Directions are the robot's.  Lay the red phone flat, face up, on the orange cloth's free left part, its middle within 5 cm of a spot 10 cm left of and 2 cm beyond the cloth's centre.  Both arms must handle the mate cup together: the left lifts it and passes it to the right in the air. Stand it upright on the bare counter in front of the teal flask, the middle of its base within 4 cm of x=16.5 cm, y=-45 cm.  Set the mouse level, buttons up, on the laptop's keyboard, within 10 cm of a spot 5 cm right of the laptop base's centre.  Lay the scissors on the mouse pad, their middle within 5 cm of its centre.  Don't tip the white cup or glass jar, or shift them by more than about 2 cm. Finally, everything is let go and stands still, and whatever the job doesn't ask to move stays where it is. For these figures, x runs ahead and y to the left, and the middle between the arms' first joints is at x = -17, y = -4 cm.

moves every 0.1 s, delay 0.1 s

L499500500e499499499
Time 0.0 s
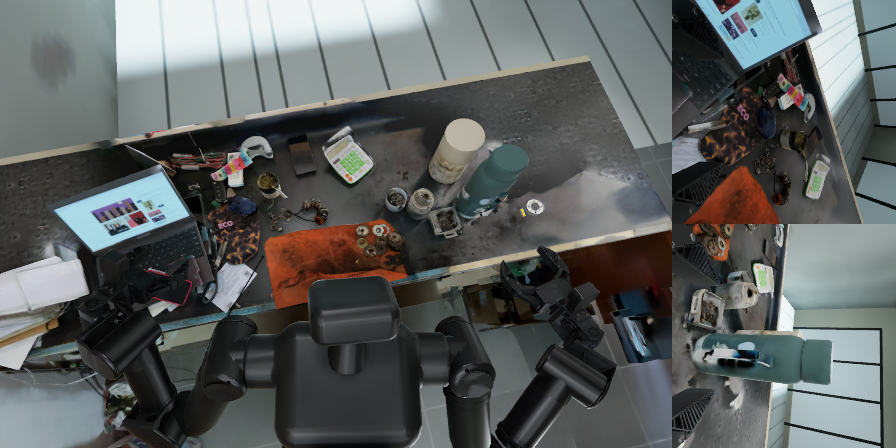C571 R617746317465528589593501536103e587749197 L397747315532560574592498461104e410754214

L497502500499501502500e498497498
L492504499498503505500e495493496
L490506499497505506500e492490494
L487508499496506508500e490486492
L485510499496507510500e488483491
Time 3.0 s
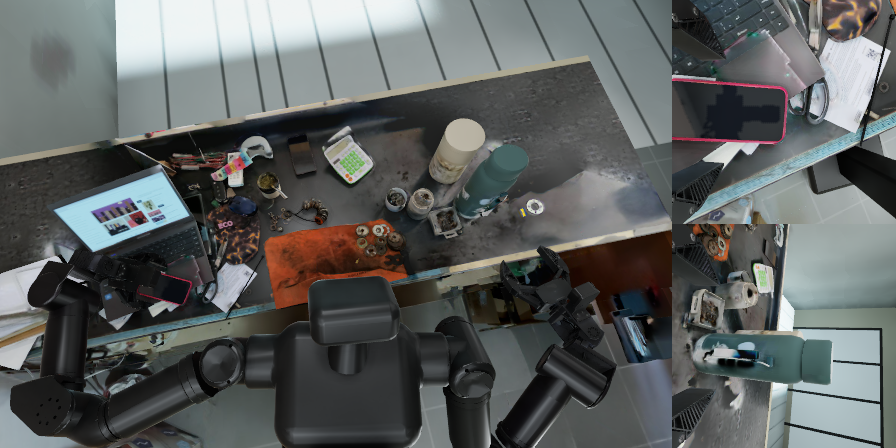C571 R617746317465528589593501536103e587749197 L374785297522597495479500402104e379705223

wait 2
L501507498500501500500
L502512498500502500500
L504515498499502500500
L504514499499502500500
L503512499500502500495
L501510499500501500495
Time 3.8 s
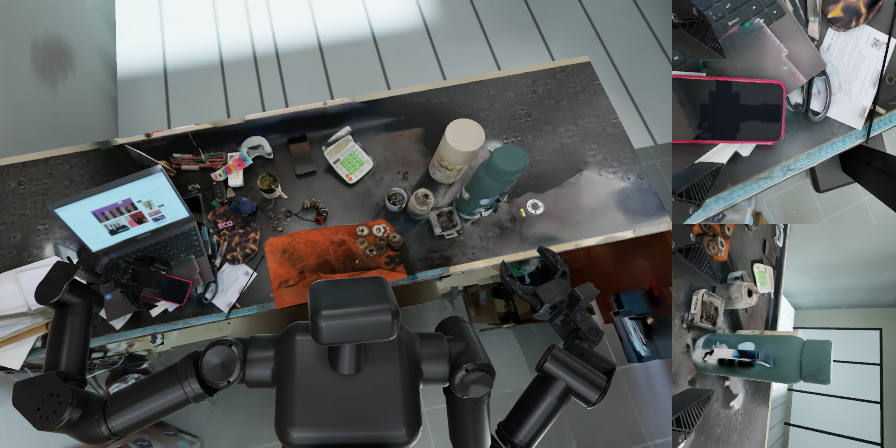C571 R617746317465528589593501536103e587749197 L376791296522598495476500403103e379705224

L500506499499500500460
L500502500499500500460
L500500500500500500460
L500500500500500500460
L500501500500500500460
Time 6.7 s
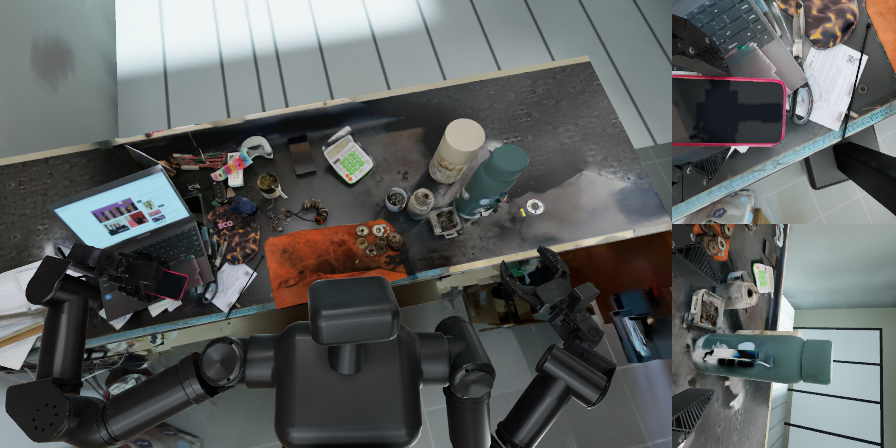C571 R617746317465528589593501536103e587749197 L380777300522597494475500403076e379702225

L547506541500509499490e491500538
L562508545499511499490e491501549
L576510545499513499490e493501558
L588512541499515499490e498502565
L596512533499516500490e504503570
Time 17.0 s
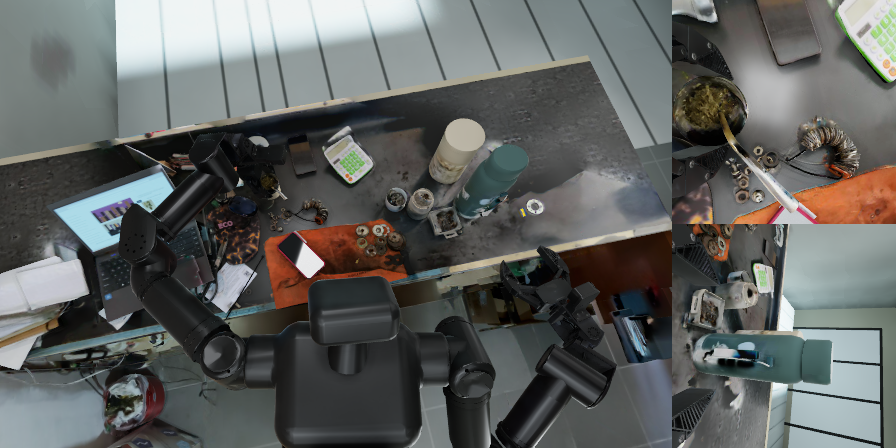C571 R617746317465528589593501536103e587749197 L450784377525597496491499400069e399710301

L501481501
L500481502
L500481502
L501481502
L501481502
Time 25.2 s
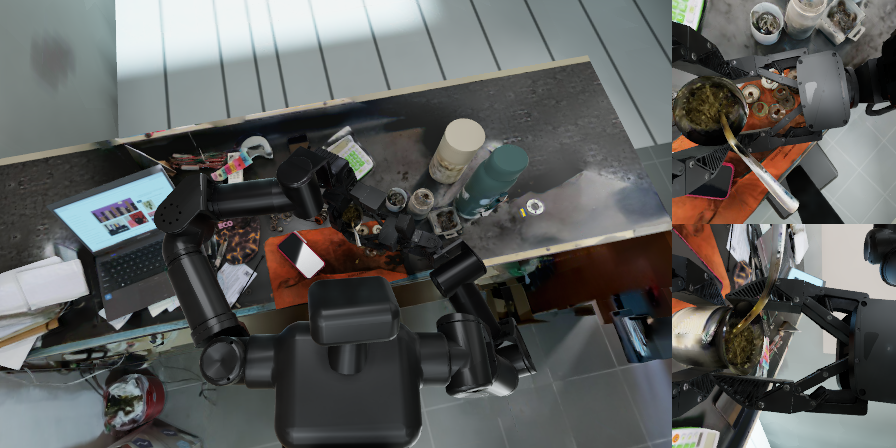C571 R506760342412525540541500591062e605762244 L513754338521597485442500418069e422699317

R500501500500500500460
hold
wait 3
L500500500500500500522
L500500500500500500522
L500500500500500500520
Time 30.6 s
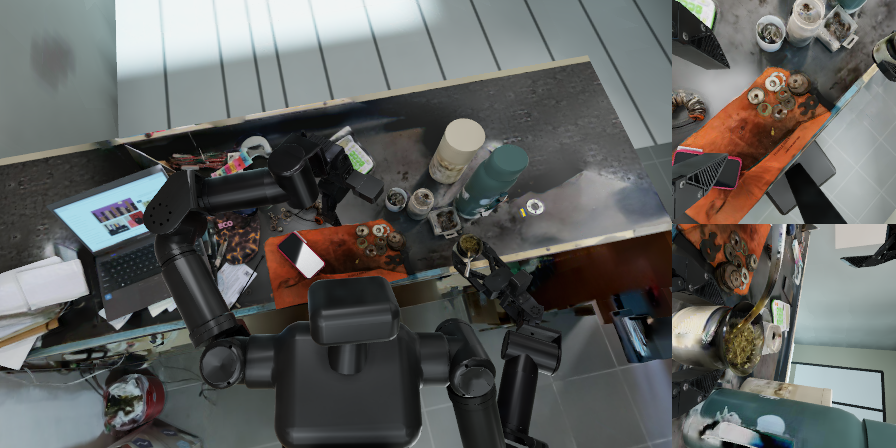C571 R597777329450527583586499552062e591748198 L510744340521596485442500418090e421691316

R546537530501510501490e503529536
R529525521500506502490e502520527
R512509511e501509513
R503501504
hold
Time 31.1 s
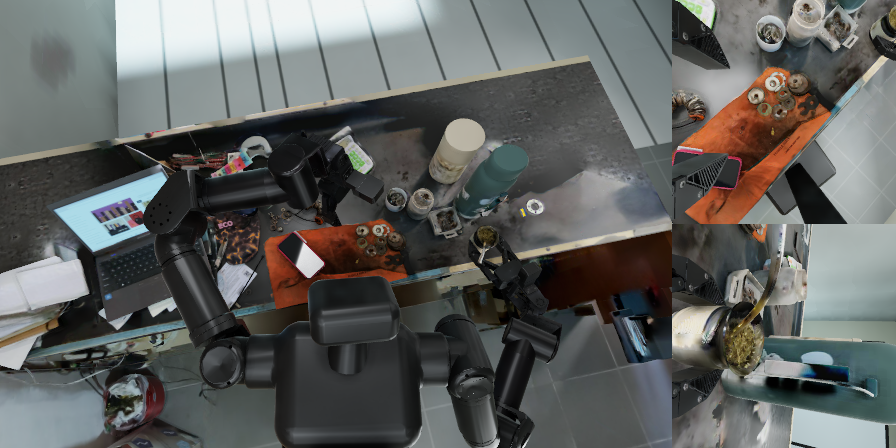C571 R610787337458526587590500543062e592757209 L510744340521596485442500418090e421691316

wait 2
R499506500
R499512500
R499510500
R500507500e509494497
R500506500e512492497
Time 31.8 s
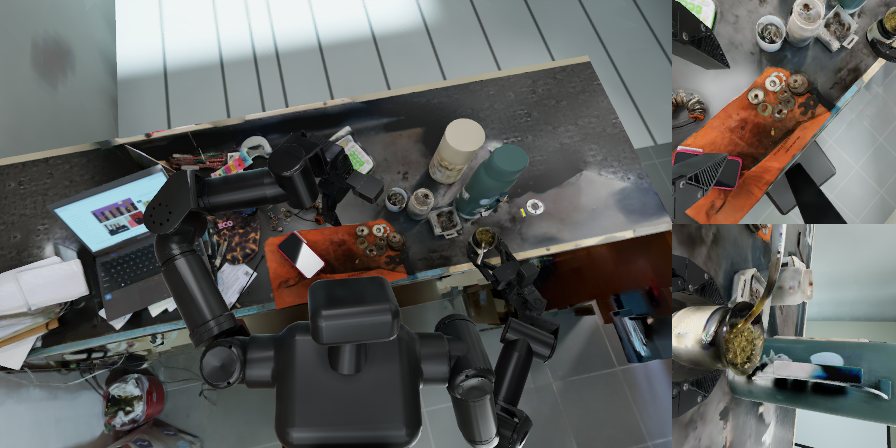C571 R610790338458525587590500543062e592757210 L510744340521596485442500418090e421691316

R499507498499500499527
R499503499500500500527
R499501499500500500525
R499502499499500500512
R500502499
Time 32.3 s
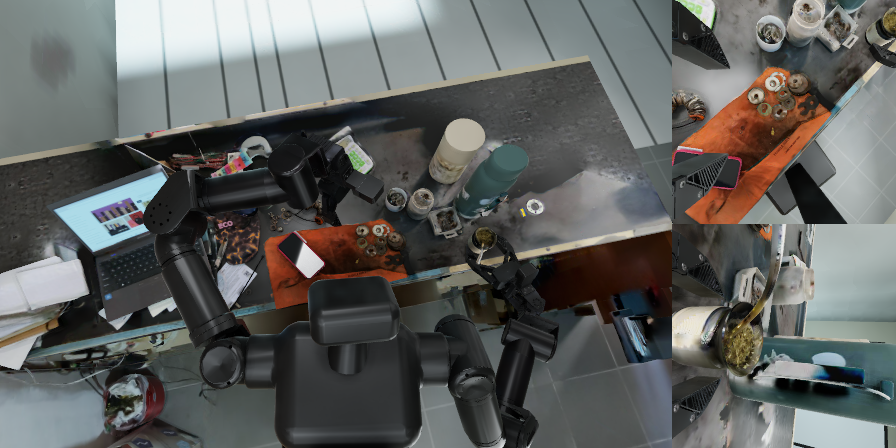C571 R610791338458526587590500543088e594755209 L510744340521596485442500418090e421691316

R500502499
R500502499
R500502499
R502501493500500500507
R505499489500500500507
R507498486500501500506
R507498487e506489490
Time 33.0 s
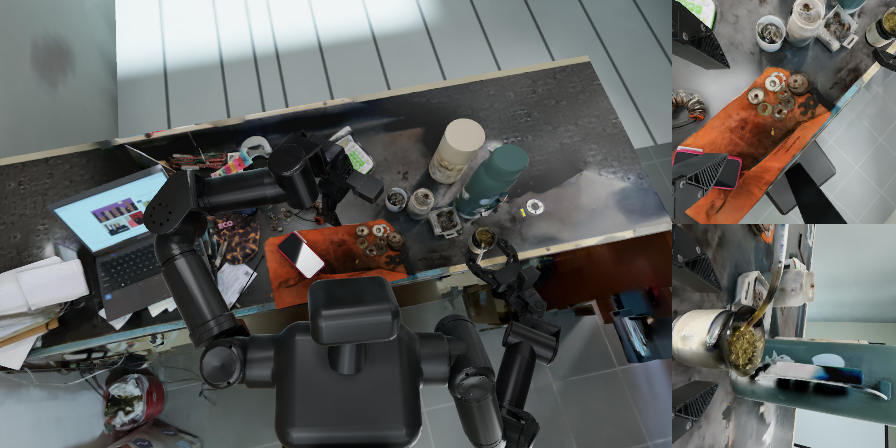C571 R611791334458525587590500543094e595754207 L510744340521596485442500418090e421691316

R505497488e508488490
R504500489
R505497489
R506493489
R506491488
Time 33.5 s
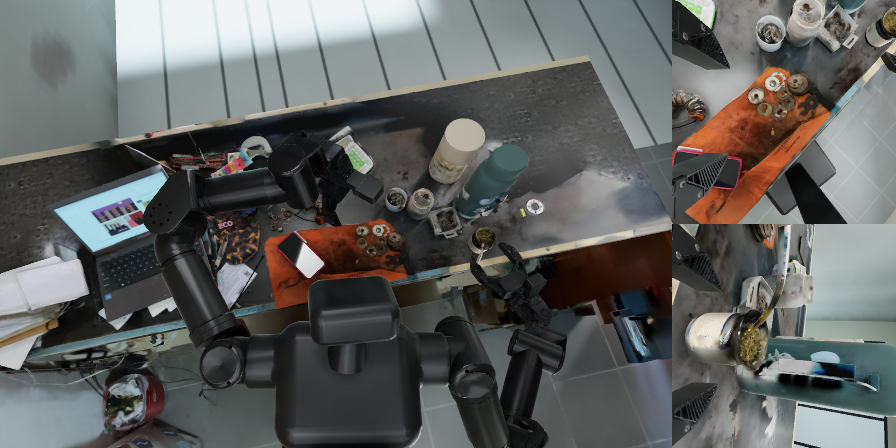C571 R613789330458526587590500543095e596750203 L510744340521597485442500418090e421691316

R506492488e506487490
R506492488e507486490
R505494488
R503496492
R501498497
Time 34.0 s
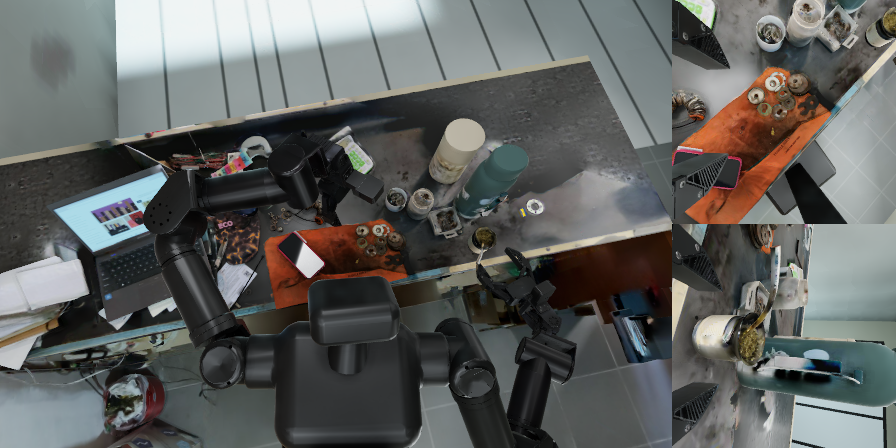C571 R616785325458526587590500543095e598746200 L510744340521597485442500418090e421692316

hold
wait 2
L494503508501499500500e496501498
L477513526502496500500e484507493
L450529548504491500500e468514485
L420546560504487501500e454520476
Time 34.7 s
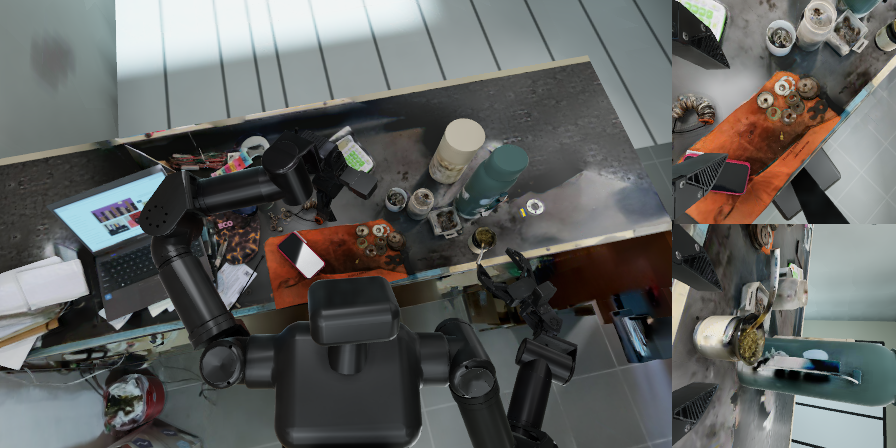C571 R616785324459526587590500543095e597745199 L497751353522597491447504415090e412695310

L392559557503486504500e447523466
L372568543502486506500e447523459
L365571521500487508500e451520454
L372565500498488509500e459516455
L396552487498491508500e470511462
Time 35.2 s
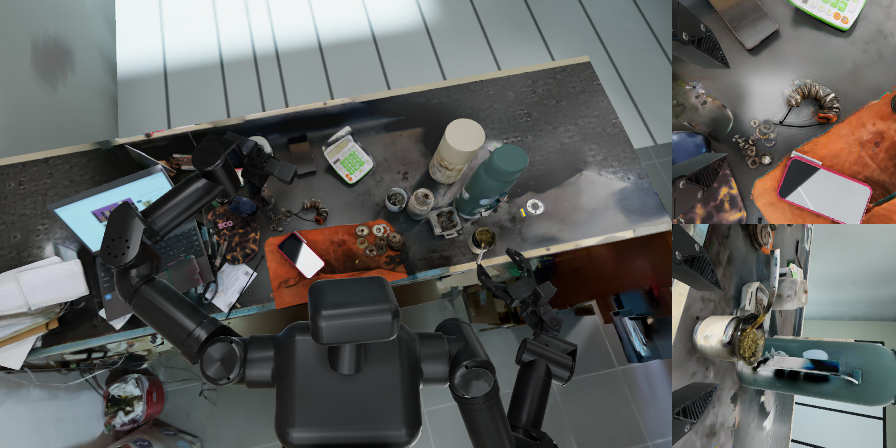C571 R616785324459526587590500543095e597745199 L442778367512599498463503407090e394702296

L434533486498495505500e482506474
L472514491498498502500e493503489
L494504498
hold
hold
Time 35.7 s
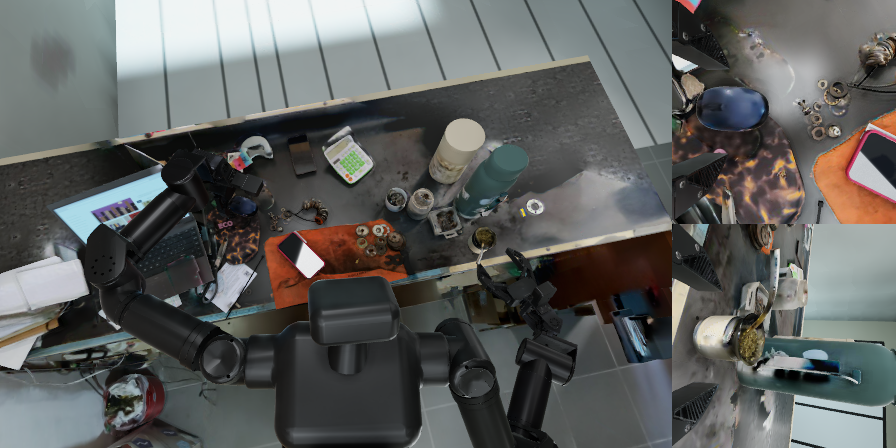C571 R616785324459526587590500543095e597745199 L426787363508600496467499406090e387705288

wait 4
L501506500500499500494
L502512500500499500494
L502516499500499500495
L501515498
L500514498499499500495
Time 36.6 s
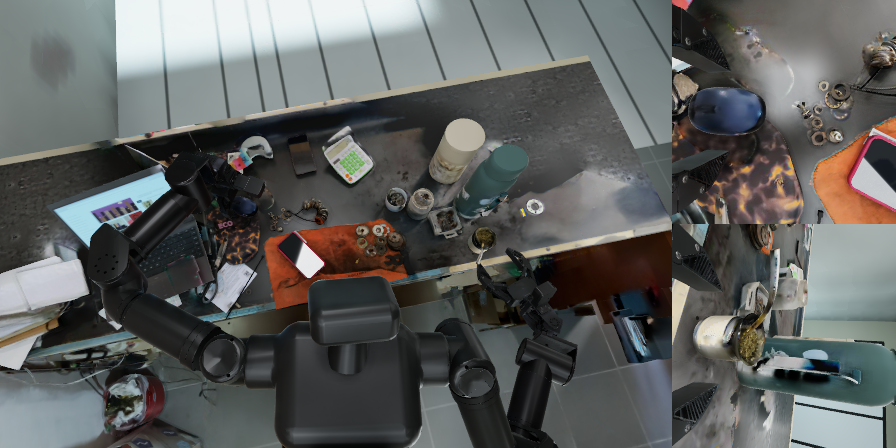C571 R616785324459526587590500543095e597745199 L427791363508600497468500405085e388706288

L499515499
L499517499
L500511498500500500460
L500505498500500500460
L500501499500500500460
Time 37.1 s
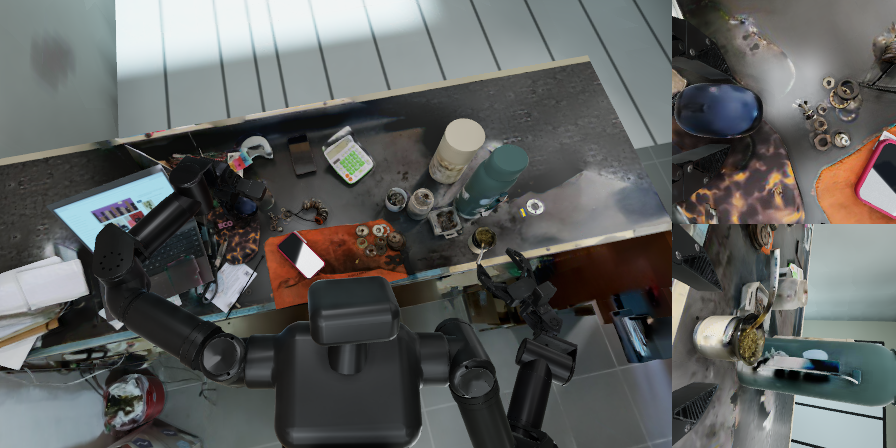C571 R616785324459526587590500543095e597745199 L427796363508600497468500405060e388708289

L499501499500500500460
L499501499500500500460
L499501499500500500460
L499495499
L499489499
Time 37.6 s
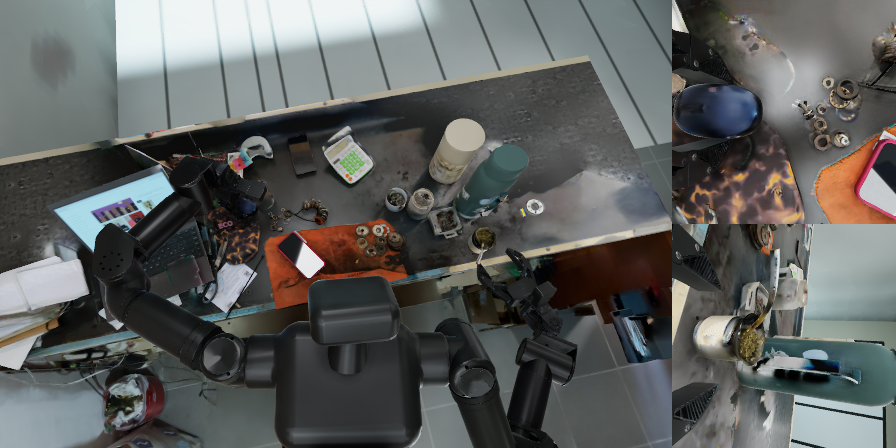C571 R616785324459526587590500543095e597745199 L426796363508600497468500405060e388708288

L500484500
L501482501
L501487501
L501488498500496500490
L500488493500493500490
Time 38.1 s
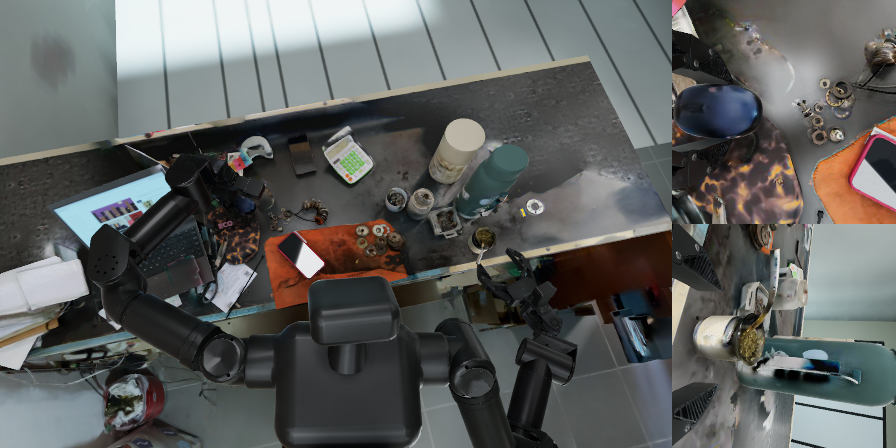C571 R616785324459526587590500543095e597745199 L426790362508600497472499404060e387706286

L501486491500492500490
L500486490500492500490
L501488492501494500490
L501488492501493500490
L501487491500492499490
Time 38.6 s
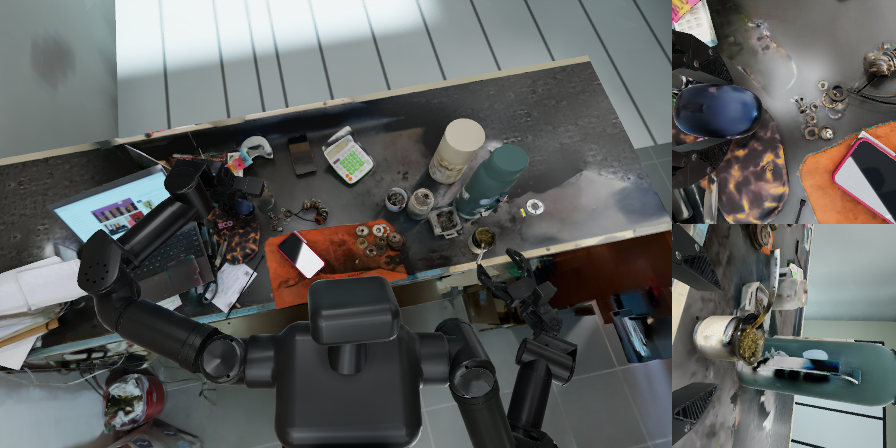C571 R616785324459526587590500543095e597745199 L426785357508600498486499401060e384704282

L501486491501492499490
L500487491501492500490
L501488492501494500490
L501492497
L501496500
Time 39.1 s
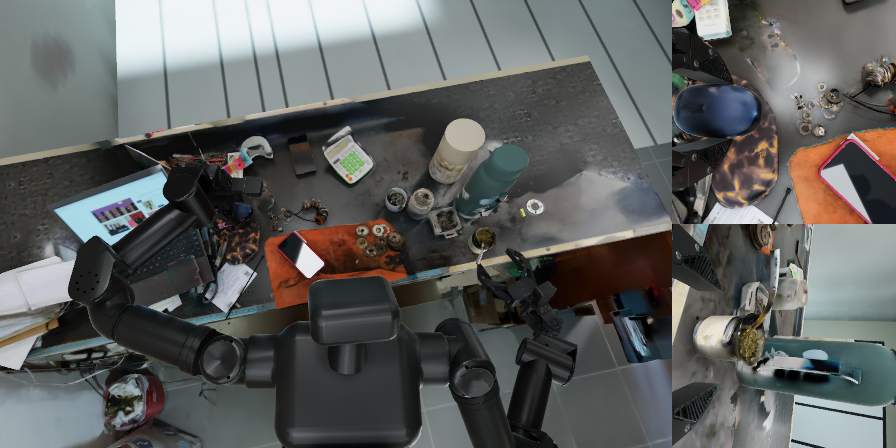C571 R616785324459526587590500543095e597745199 L426781354509600500496500400060e383703280

L501498500
L501498500
L501498500
L501498500
L501498500
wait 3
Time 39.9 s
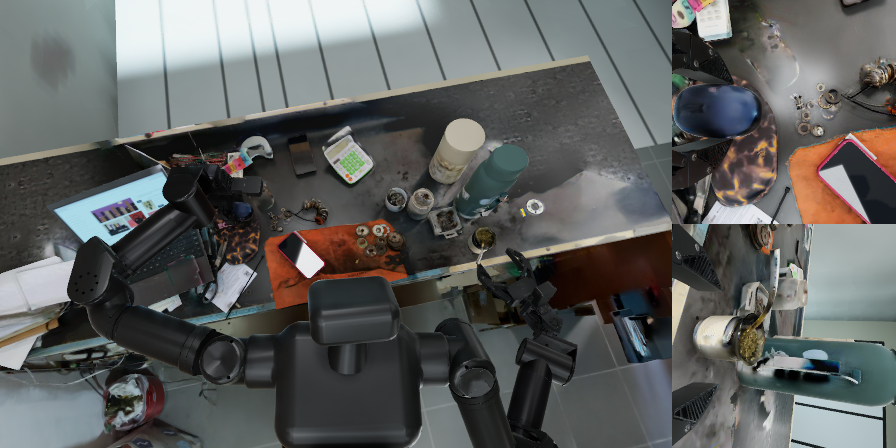C571 R616785324459526587590500543095e597745199 L427780354509600500496500400060e382703277

hold
L495501500500495499490e498500496
L479503498501483495490e493501484
L456505493502468493490e486501467
L430508481501456494490e483500453
L414510465499451497490e484496445
L406509448497451501490e488491442
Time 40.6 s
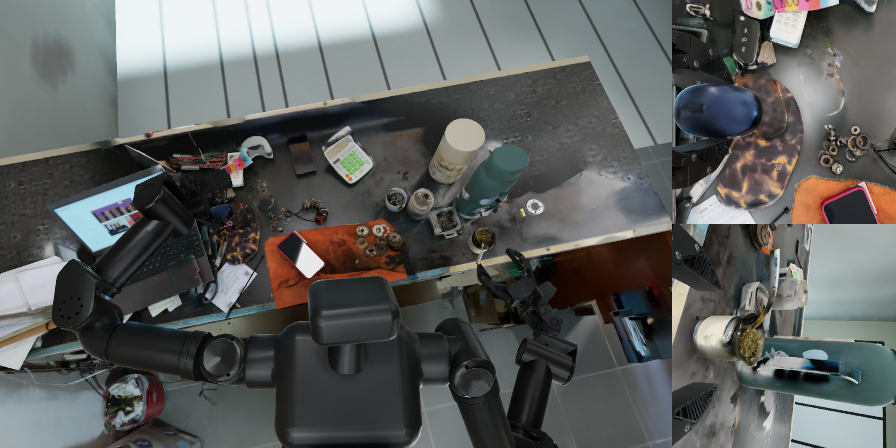C571 R616785324459526587590500543095e597745199 L398783344514598510560500420060e377701261

L412505437495457504490e493488446
L430501439494466505490e497488456
L456501455495479505490e499491473
L482501480497492502490e500496489
L497501495
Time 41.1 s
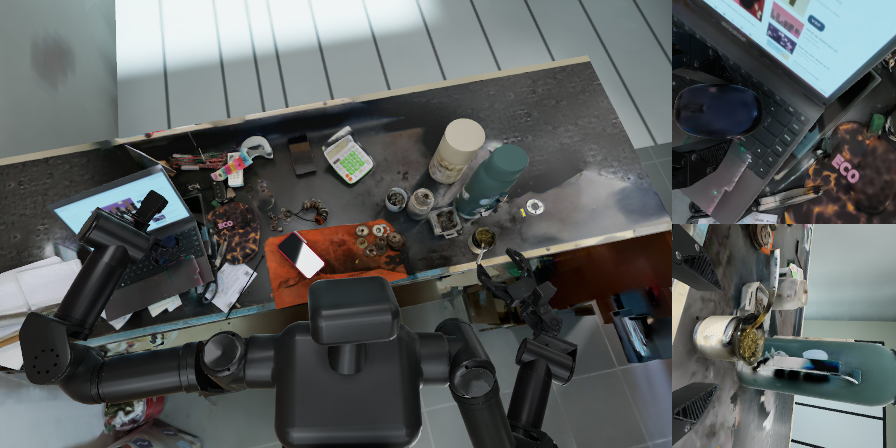C571 R616785324459526587590500543095e597745199 L374783323505600507587499451060e375698245

hold
hold
hold
L499507500
L499513500
L500516499
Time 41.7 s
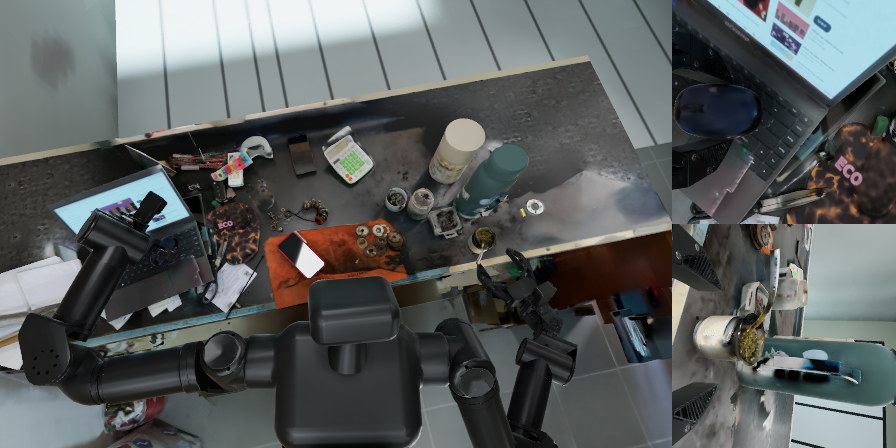C571 R616785324459526587590500543095e597745199 L374786324505600508587500451060e375698245

L500515499
L500510499
L500508498
L500508499
L500507499500500500523
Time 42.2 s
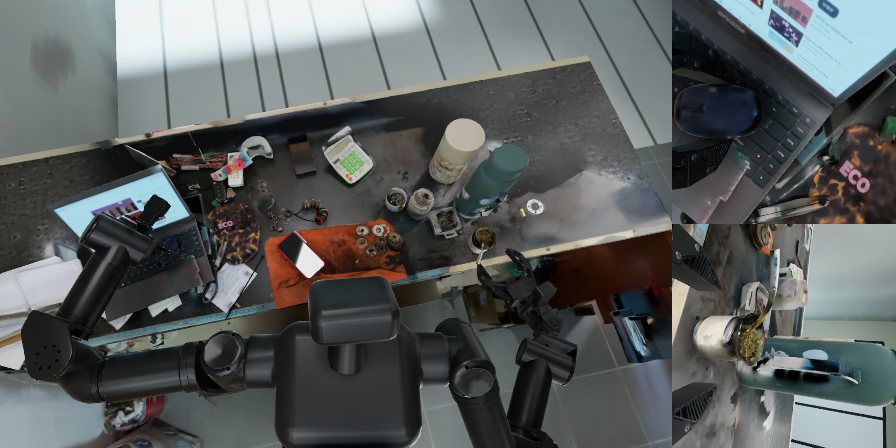C571 R616785324459526587590500543095e597745199 L374790324505600508587499451060e375699246

L500503499500500500523
L500501499500500501521
L499501499500500501510
hold
hold
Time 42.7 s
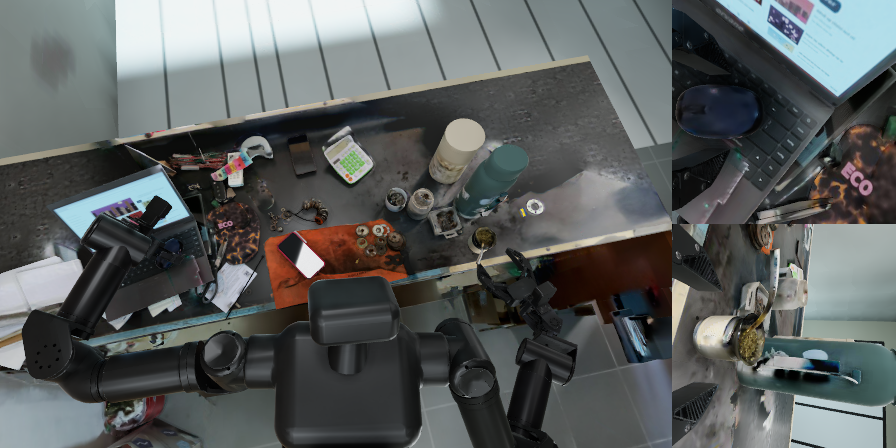C571 R616785324459526587590500543095e597745199 L374791324504600508587500451082e375699246

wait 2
L500495499
L500488499
L500484501
L500483502
L500484502
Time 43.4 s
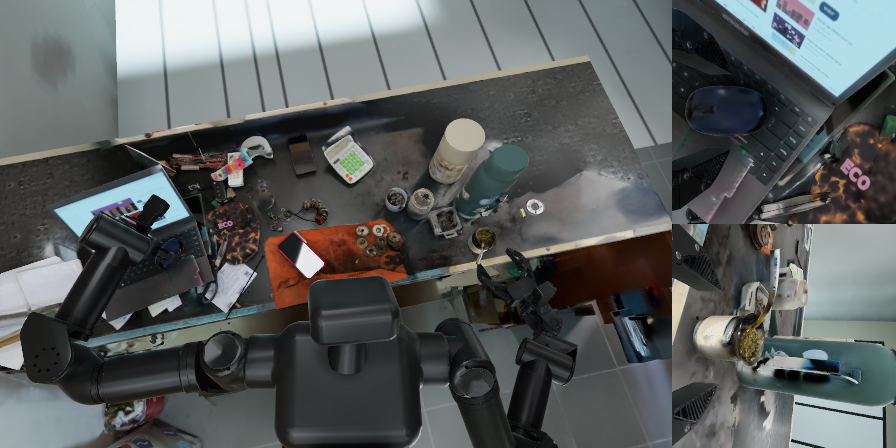C571 R616785324459526587590500543095e597745199 L374785323504600507587500451082e375698245

L500484502
L501486501
L501492501
L500497501
hold
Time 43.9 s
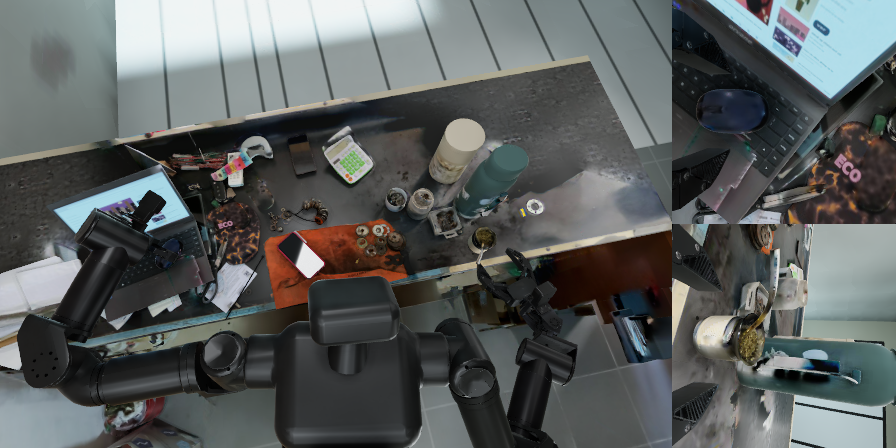C571 R616785324459526587590500543095e597745199 L374781323504600508587500451082e375698244

hold
L504499496499498500500
L508499491499497500500
L510498491500497500500
L509499489500496500500
L509499489499496500500
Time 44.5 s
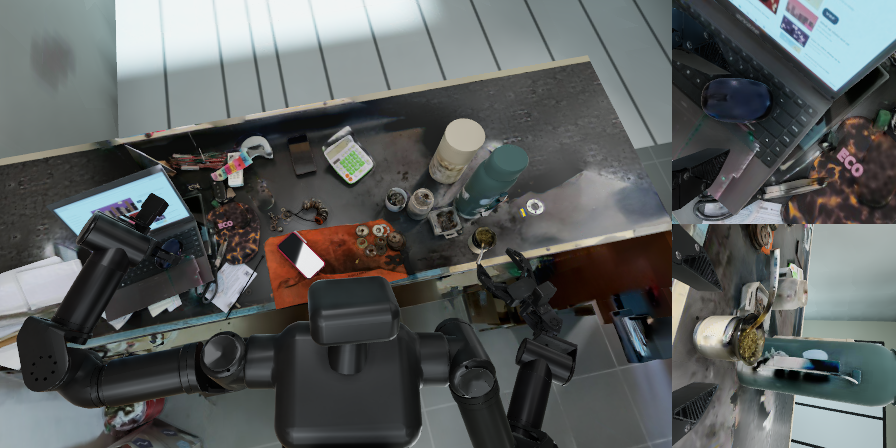C571 R616785324459526587590500543095e597745199 L378781319504600507590499456082e375698243

L509499489499496500500
L509499490500496501500
L506499493500497501500
L506499493500497500500
L508500490499497500500
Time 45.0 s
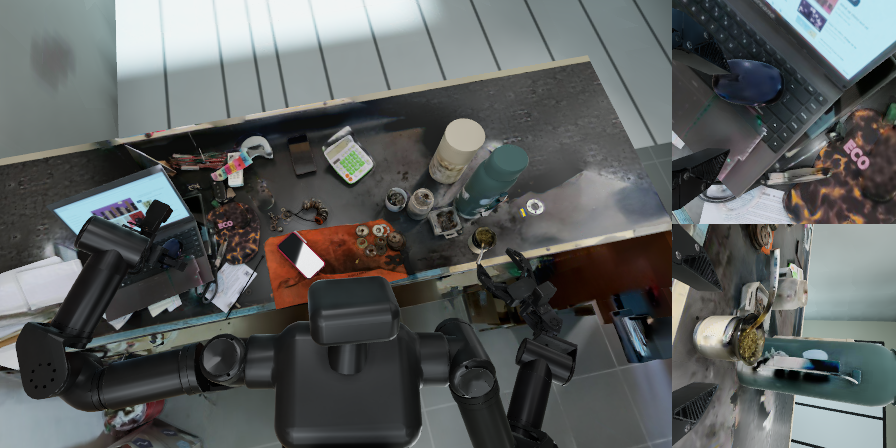C571 R616785324459526587590500543095e597745199 L382781313503600505593499462082e375698241

L509500489499496500500e500495496
L509500490500496500500e500493496
L505502488499496501500
L506502487498496501500
L507501488499495500500
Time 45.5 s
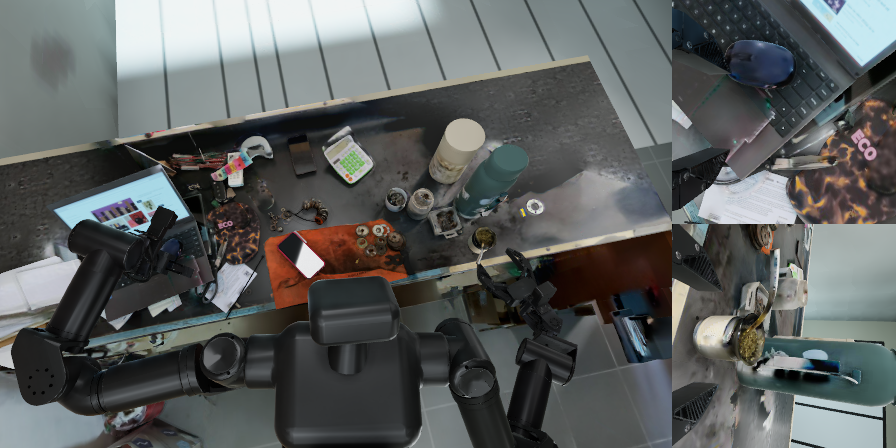C571 R616785324459526587590500543095e597745199 L387782308502600504595499468082e376697239

L505501492500496500500
L505502492500497500500
L507503490499497500500e501489495
L508505487498496501500e501486494
L506507483497496501500
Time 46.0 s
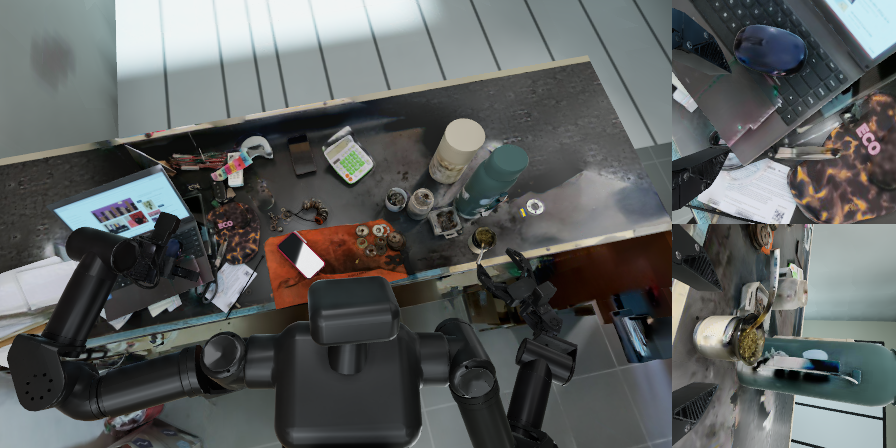C571 R616785324459526587590500543095e597745199 L391782304502600504597499475082e376694236

L507507483498496500500
L507505486499496501500
L508505486498497501500
L507504488498497500500e502488497
L506504490498497500500e502487496
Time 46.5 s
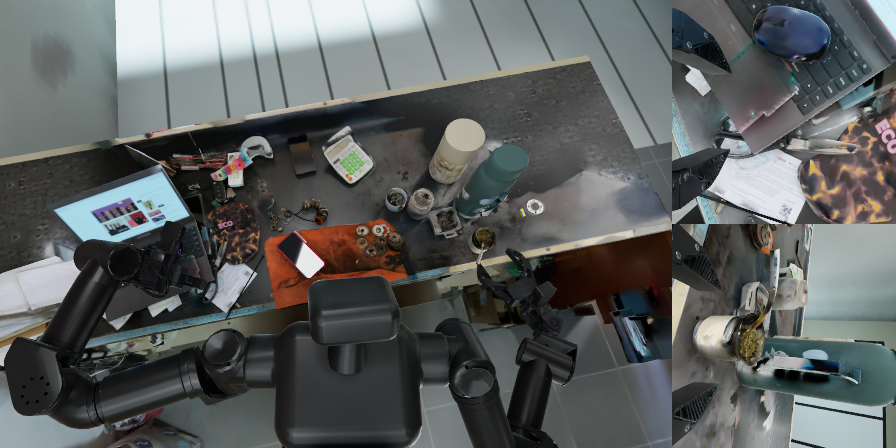C571 R616785324459526587590500543095e597745199 L395784299501600503598499481082e377691233

L505505488498498500500
L505505489499498500500
L505504490
L504503491499498500500
L504503492
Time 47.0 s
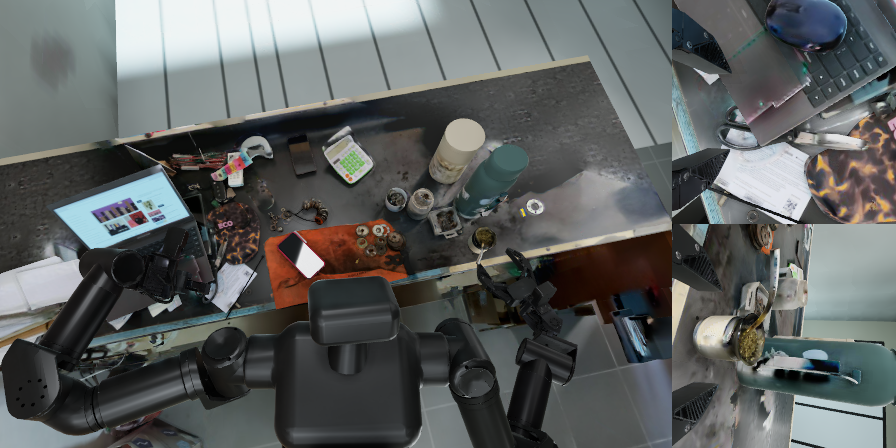C571 R616785324459526587590500543095e597745199 L398786295501600502599499485082e378687231

L504503493499498501500e501492501
L504503494e501492501
L503503493498499500500
L502502495
L502501496
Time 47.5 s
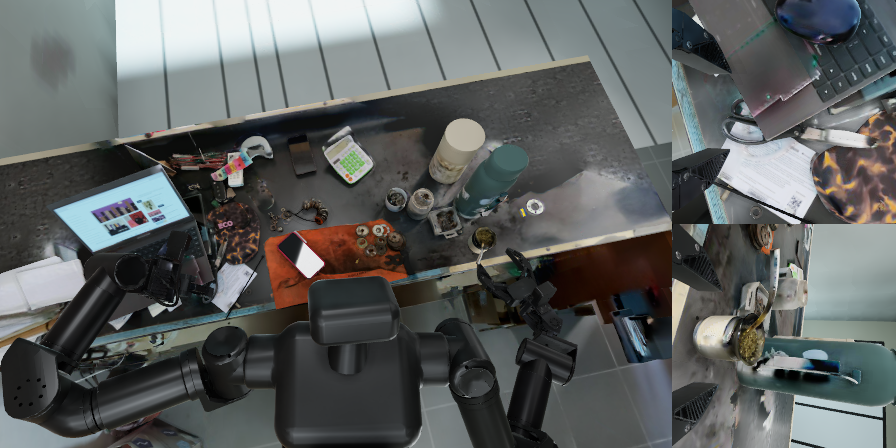C571 R616785324459526587590500543095e597745199 L399787293501600501599499487082e378685230

L502501496500499500500
L502502495
L502502496
L502502497499499500500
L502502497
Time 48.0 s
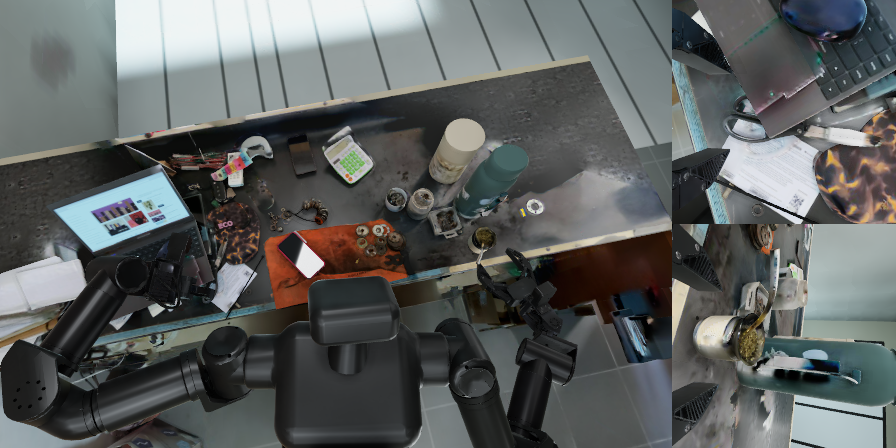C571 R616785324459526587590500543095e597745199 L400787292501600501599499488082e379685229

L502502496
L502501496
L501501497499499501500
L501502497
L502502497
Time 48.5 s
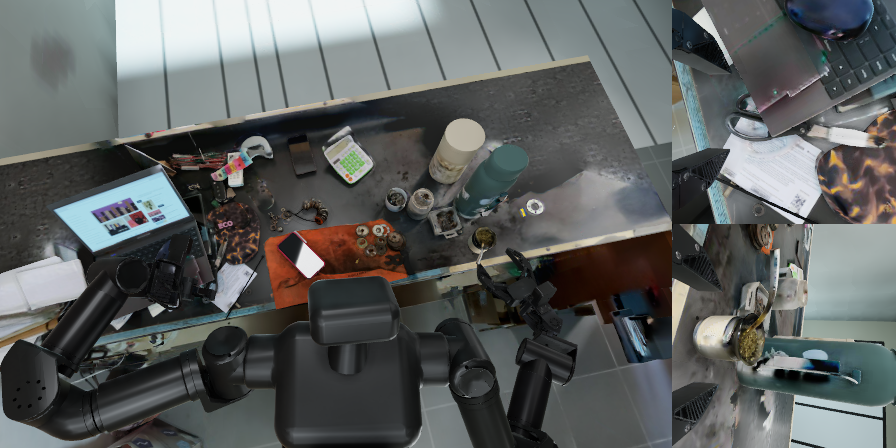C571 R616785324459526587590500543095e597745199 L401788291500600500599500490082e379684229

L503501497
L502501497
L502502496499499500500
L501502497
L501501497
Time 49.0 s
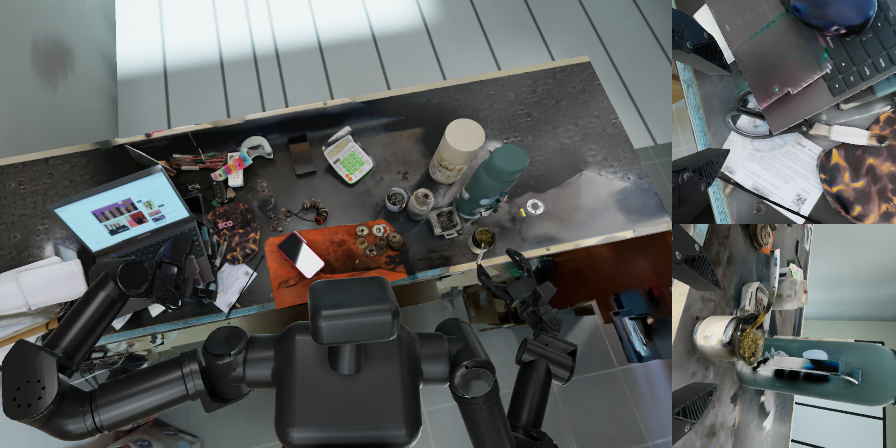C571 R616785324459526587590500543095e597745199 L401788290500600500600500490082e379684229

hold
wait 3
L502502502500494500500
L504503505500487500500
L503504505500485500500
L502504505500485500500
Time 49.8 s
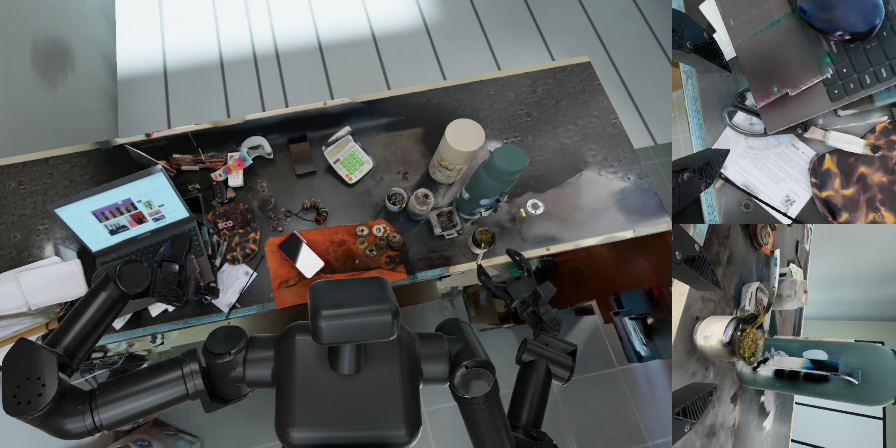C571 R616785324459526587590500543095e597745199 L403789292500600501600500505082e379684230

L502503504499485500500
L503503504499485500500
L502507503500491500500
L501509500
L502509500
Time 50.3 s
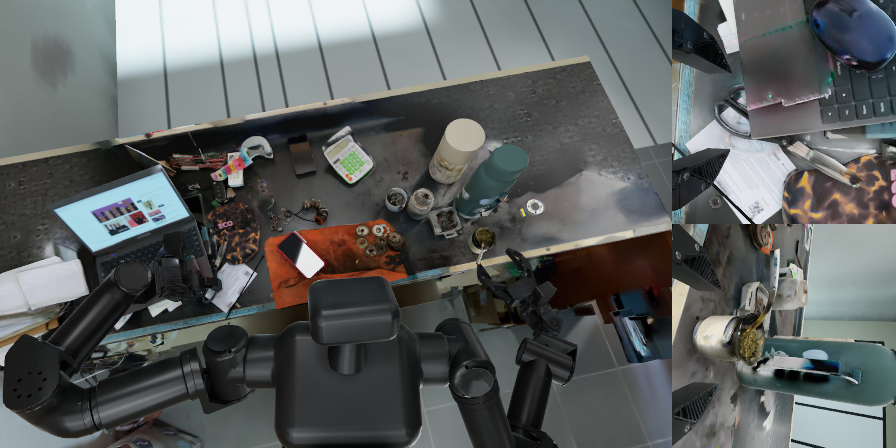C571 R616785324459526587590500543095e597745199 L404791294500600500597500524082e379683231

L501508501
L501507501
L500507500
L500506500
L500506500
